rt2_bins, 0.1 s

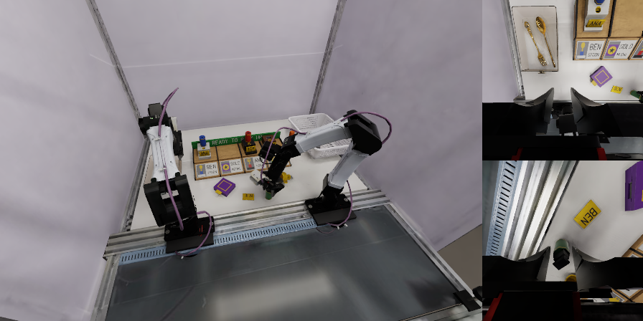R 96 -51 50, -22 45 -87, 89 47 1, 50. L 209 327 227, 58 0 -81, 0 -100 0, 38. Camera -432 176 756, 72 -14 -68, -19 -98 0

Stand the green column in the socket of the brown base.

0 128 128 128 128 128 128 112 128 128 128 128 128 128 147
